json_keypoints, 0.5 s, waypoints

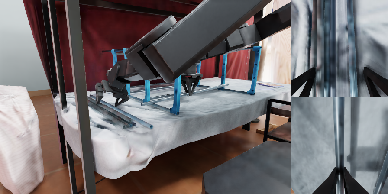R 385 128 45, -3 -2 -100, 100 2 -3, 11. L 508 483 22, 52 25 -82, 5 -96 -27, 85. Camera -186 717 210, 83 -51 -22, -52 -85 -1
{"right": {"points": [388.1, 129.8, 164.9, 369.0, 127.4, 45.5, 400.2, 128.1, 44.5]}, "left": {"points": [445.7, 453.0, 120.2, 510.7, 433.1, 8.4, 505.8, 533.7, 36.5]}}

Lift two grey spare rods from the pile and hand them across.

{"right": {"points": [341.1, 50.3, 322.8, 331.5, 53.4, 202.8, 350.5, 47.2, 202.8]}, "left": {"points": [444.5, 453.5, 116.2, 507.7, 433.2, 3.1, 503.0, 534.8, 31.6]}}
